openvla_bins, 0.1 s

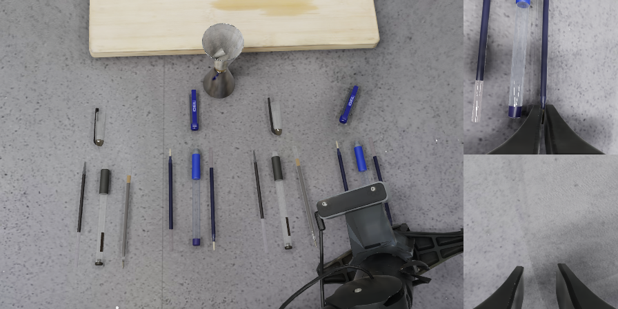R 381 100 656, 13 -31 94, 96 28 -4, 25. L 194 96 721, 32 -20 92, 88 -30 -37, 1. Camera 718, 6 -30 -95

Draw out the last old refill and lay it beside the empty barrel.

128 128 128 128 128 128 67 128 129 132 128 129 128 0
